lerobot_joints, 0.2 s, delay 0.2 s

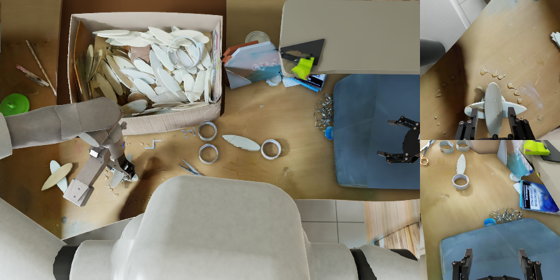R joints 51 112 -84 -101 44 -26 51, 284 -408 152, 36 61 -71, 93 -33 18, 69. L joints -98 57 129 -121 33 -51 -56, 220 239 44, -19 9 -98, 47 89 0, 45. Camera 52 6 1021, 25 0 -97, 1 -100 0
{"right_j1.pos": 51.4, "right_j2.pos": 111.7, "right_j3.pos": -84.4, "right_j4.pos": -101.1, "right_j5.pos": 44.3, "right_j6.pos": -25.7, "right_j7.pos": 50.9, "right_grip.pos": 98, "left_j1.pos": -98.3, "left_j2.pos": 57.2, "left_j3.pos": 128.8, "left_j4.pos": -121.2, "left_j5.pos": 33.1, "left_j6.pos": -51.1, "left_j7.pos": -56.3, "left_grip.pos": 65}

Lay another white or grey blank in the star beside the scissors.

{"right_j1.pos": 51.4, "right_j2.pos": 111.7, "right_j3.pos": -84.4, "right_j4.pos": -101.1, "right_j5.pos": 44.3, "right_j6.pos": -25.7, "right_j7.pos": 50.9, "right_grip.pos": 100, "left_j1.pos": -97.0, "left_j2.pos": 56.6, "left_j3.pos": 128.7, "left_j4.pos": -120.3, "left_j5.pos": 34.6, "left_j6.pos": -50.6, "left_j7.pos": -55.4, "left_grip.pos": 66}
